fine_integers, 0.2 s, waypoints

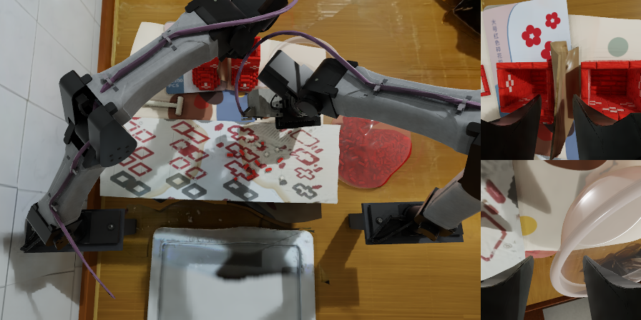R 276 -155 55, 29 0 -96, 96 5 29, 52. L 410 44 114, 65 15 -75, -7 -97 -25, 33. Camera 15 12 724, 19 0 -98, -2 -100 0
27618,-15465,5540,20054,21080,2952,5201,40960,4445,11440,-27454,2195,-9971,3281

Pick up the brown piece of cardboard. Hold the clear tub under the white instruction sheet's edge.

27623,-15482,5540,20056,21075,2931,5174,41008,4464,11952,-27474,2170,-10142,3282
